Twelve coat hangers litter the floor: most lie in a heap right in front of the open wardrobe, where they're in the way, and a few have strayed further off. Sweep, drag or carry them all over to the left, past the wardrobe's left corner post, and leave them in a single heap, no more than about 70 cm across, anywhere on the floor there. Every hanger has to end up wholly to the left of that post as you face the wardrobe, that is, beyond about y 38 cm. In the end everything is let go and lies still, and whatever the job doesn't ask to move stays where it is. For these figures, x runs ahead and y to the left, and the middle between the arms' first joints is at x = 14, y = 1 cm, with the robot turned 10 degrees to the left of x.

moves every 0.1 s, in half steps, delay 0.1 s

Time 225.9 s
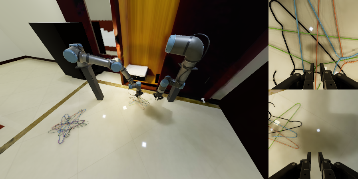C543 R579698409497599510584508446020 L521755467502600497411500453016

L495520478502456504500
L494520474502450502500
L492522472500448504500
L492522470502446502500
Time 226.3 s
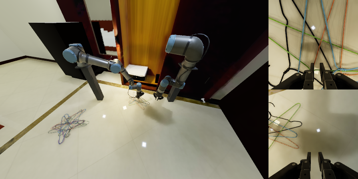C543 R579698409497599510584508446020 L522757463501600498427499432016

L492522472502446504500
L492520474502450502500
L493518478502458502500
L491514485502468502500
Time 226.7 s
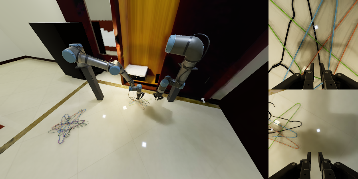C543 R579698409497599510584508446020 L521760459500600499450499414016

L491512490502480502500
L492508496500492502500
L494506498
L496504498
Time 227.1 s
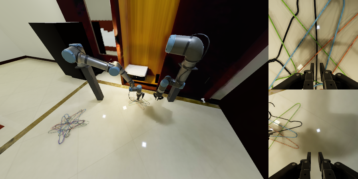C543 R579698409497599510584508446020 L521761457500600500463500407016

L496504500
L496504500
L494504500
L496504500
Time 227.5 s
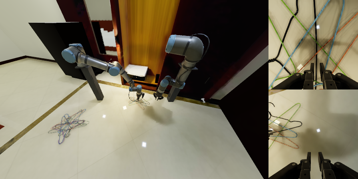C543 R579698409497599510584508446020 L521761457500600500463500407016

hold
hold
hold
hold
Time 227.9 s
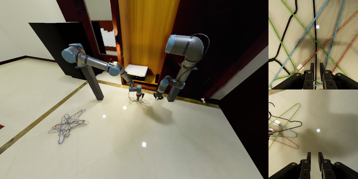C543 R579698409497599510584508446020 L520762456499600500463500407016

L500502500
L500504500
L500506500
L500506500
L498506500
L498506502
